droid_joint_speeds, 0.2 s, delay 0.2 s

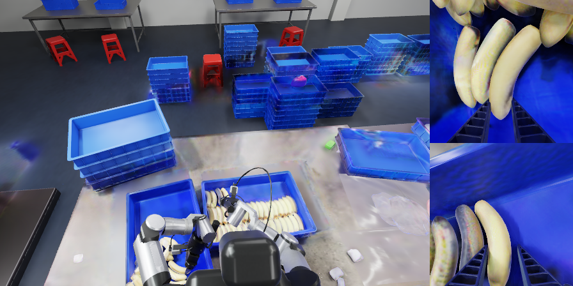R joints -54 -17 42 -69 -8 56 -22, 594 -50 22, 75 7 -66, -11 -97 -23, 41. L joints -84 44 -98 -100 96 88 -70, 213 207 20, -38 43 -82, 90 -1 -43, 28. Camera -111 71 1253, 70 -4 -71, -7 -100 -1

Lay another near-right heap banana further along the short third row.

[-0.01, -0.08, -0.03, -0.19, -0.08, 0.16, -0.04, 0.60, -0.11, -0.01, 0.06, -0.03, 0.11, 0.07, -0.03, 0.86]
